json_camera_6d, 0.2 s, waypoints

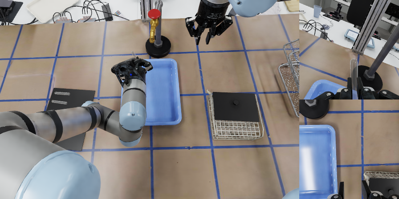R 174 -196 633, 3 41 91, 100 -4 -2, 30. L -52 -155 768, -1 -68 73, 91 -31 -27, 10. Camera 806, -3 -41 -91
{"right": {"position": [0.174, -0.196, 0.633], "rotation": [-0.026, -0.912, 0.410, 0.999, -0.037, -0.019], "gripper": 0.030}, "left": {"position": [-0.052, -0.155, 0.768], "rotation": [-0.416, -0.662, -0.623, 0.909, -0.313, -0.275], "gripper": 0.010}}

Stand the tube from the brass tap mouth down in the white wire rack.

{"right": {"position": [0.175, -0.195, 0.634], "rotation": [-0.027, -0.912, 0.410, 0.999, -0.038, -0.018], "gripper": 0.030}, "left": {"position": [0.014, -0.193, 0.787], "rotation": [-0.344, -0.624, -0.701, 0.939, -0.242, -0.245], "gripper": 0.000}}
